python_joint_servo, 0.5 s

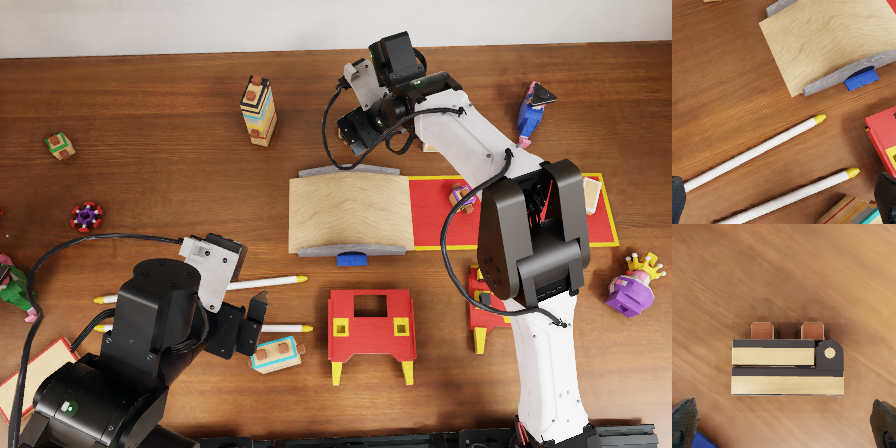R joints 19 138 113 -36 -8 -15, 545 -38 58, 41 29 -87, 58 -82 0, 84. L joints -24 42 42 -48 -1 0, 217 161 196, 60 -24 -76, -38 -93 0, 92. Camera 66 30 793, 36 -1 -93, -3 -100 0
right.servo_j([0.331, 2.408, 1.974, -0.621, -0.137, -0.257])
right.gripper.move(0.084)
left.servo_j([-0.423, 0.739, 0.730, -0.833, -0.024, -0.007])
left.gripper.move(0.092)

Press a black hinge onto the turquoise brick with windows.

right.servo_j([0.336, 2.500, 2.026, -0.572, -0.139, -0.251])
right.gripper.move(0.085)
left.gripper.move(0.093)
